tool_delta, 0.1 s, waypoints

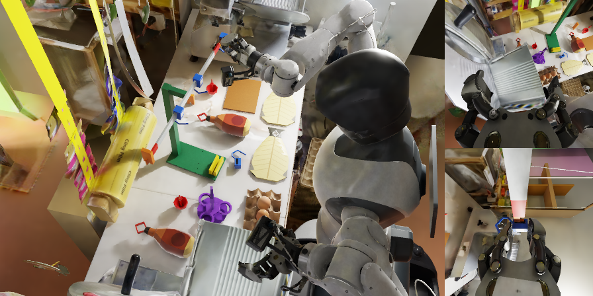R 14 963 1050, -77 1 64, -2 -100 -1, 34. L 77 936 343, -70 58 42, 50 -2 87, 121. Camera 1335, 0 84 55, 100 -1 0

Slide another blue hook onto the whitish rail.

R506500498500501500487
